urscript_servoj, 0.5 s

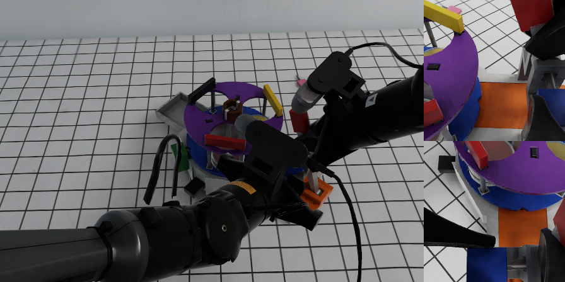R joints 23 92 -64 24 34 -42, 362 -80 159, 40 47 -79, 76 -65 0, 12. L joints -55 99 -52 -55 -16 47, 319 -55 140, 66 -56 -50, -65 -76 0, 24. Camera 17 48 581, 64 1 -77, -1 -100 -2
servoj([0.4029, 1.6014, -1.1224, 0.4265, 0.5940, -0.7415]) # right
rq_move(224) # right
servoj([-0.9615, 1.7245, -0.9116, -0.9541, -0.2757, 0.8234]) # left
rq_move(194) # left

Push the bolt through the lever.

servoj([0.4038, 1.6008, -1.1222, 0.4262, 0.5941, -0.7394]) # right
rq_move(243) # right
servoj([-0.9394, 1.7534, -0.9584, -0.9141, -0.2418, 0.8081]) # left
rq_move(255) # left
